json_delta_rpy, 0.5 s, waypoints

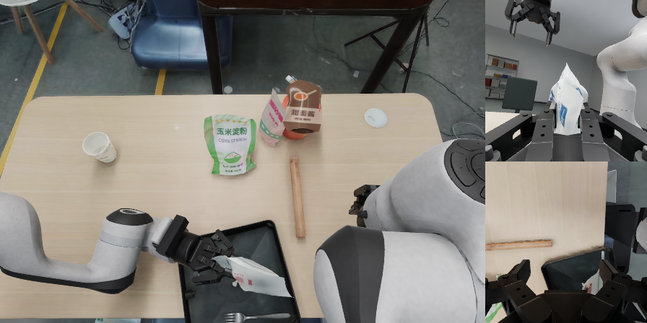R 335 -245 320, 0 -1 -100, -100 -3 0, 85. L 278 -25 173, -27 -92 29, -93 33 16, 21. Camera 230 -49 882, 39 4 -92, 7 -100 -1

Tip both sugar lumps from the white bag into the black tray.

{"left": {"position": {"x": 16.8, "y": 62.9, "z": 40.0}, "rotation": {"roll": 20.9, "pitch": -10.8, "yaw": -9.0}, "grip": 0.24}}
